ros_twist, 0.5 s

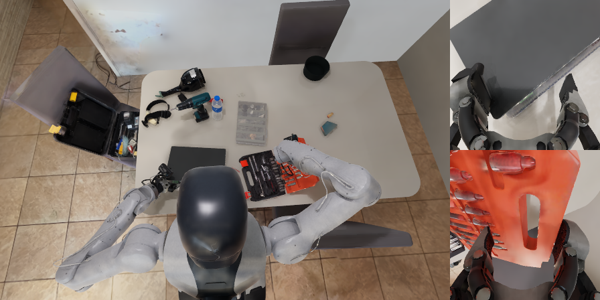R 345 -452 150, 4 -57 -82, 13 -81 57, 84. L 312 215 84, 55 -56 -61, -71 -70 1, 91. Camera 55 -39 1241, 32 -1 -95, -5 -100 -1

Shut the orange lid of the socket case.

right_twist: {linear: {x: -0.003, y: 0.012, z: 0.011}, angular: {x: -0.06, y: 0.01, z: -0.01}}
right_gripper: {position: 0.080}
left_twist: {linear: {x: 0.000, y: 0.000, z: 0.001}, angular: {x: 0.00, y: 0.00, z: 0.00}}
left_gripper: {position: 0.090}
